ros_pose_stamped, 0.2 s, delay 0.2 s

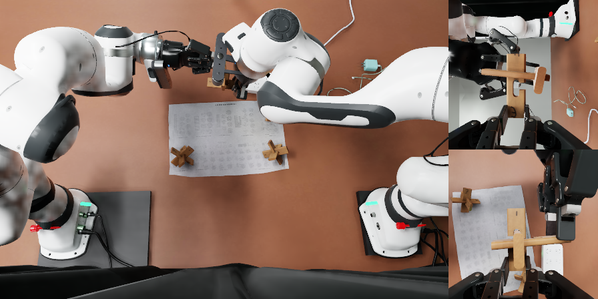R 315 -19 295, 21 19 -96, 98 -10 20, 27. L 374 25 319, -18 -98 1, 1 -2 -100, 27. Camera -165 29 1102, 33 -1 -94, -1 -100 1
right_pose: {position: {x: 0.3151, y: -0.0188, z: 0.2952}, orientation: {x: 0.729, y: 0.670, z: 0.142, w: 0.004}}
right_gripper: {position: 0.0269}
left_pose: {position: {x: 0.3738, y: 0.0250, z: 0.3188}, orientation: {x: -0.068, y: -0.699, z: 0.710, w: 0.059}}
left_gripper: {position: 0.0269}

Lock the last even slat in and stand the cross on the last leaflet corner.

right_pose: {position: {x: 0.3177, y: -0.0189, z: 0.2976}, orientation: {x: 0.729, y: 0.669, z: 0.143, w: 0.005}}
right_gripper: {position: 0.0005}
left_pose: {position: {x: 0.3749, y: 0.0251, z: 0.3122}, orientation: {x: -0.067, y: -0.703, z: 0.705, w: 0.059}}
left_gripper: {position: 0.0003}
